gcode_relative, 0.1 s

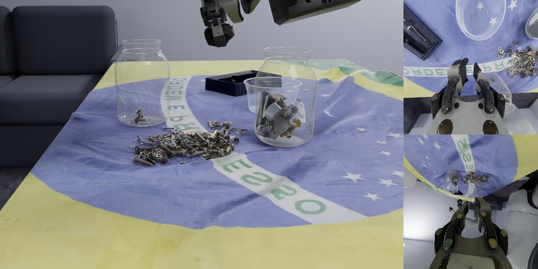R 447 -256 243, 4 61 -79, -95 -22 -21, 13. L 492 286 147, 26 -5 -96, -7 -100 3, 11. Camera 371 -774 266, 7 95 -29, 100 -7 0

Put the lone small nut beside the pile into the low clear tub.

T1 G91 G1 X0.0 Y0.0 Z0.0 A0.0 B0.0 C0.0 S14.9
T2 G91 G1 X-1.9 Y-5.9 Z1.4 A0.2 B0.0 C-0.7 S10.6
